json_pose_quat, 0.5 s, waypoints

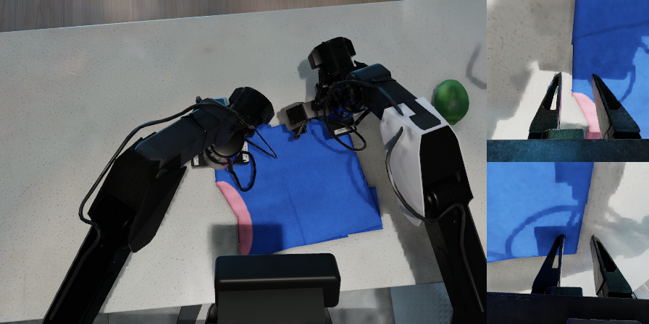R 487 -141 29, 19 6 -98, 94 26 20, 29. L 395 78 29, 8 11 -99, 9 -99 -11, 31. Camera 141 30 1014, 25 0 -97, -1 -100 0
{"right": {"position": [0.487, -0.141, 0.029], "rotation": [0.059, 0.601, 0.793, 0.081], "gripper": 0.029}, "left": {"position": [0.395, 0.078, 0.029], "rotation": [0.055, -0.996, -0.044, -0.045], "gripper": 0.031}}

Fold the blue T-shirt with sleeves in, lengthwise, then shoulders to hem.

{"right": {"position": [0.488, -0.138, 0.034], "rotation": [0.064, 0.599, 0.793, 0.090], "gripper": 0.030}, "left": {"position": [0.392, 0.077, 0.014], "rotation": [0.057, -0.996, -0.044, -0.043], "gripper": 0.030}}
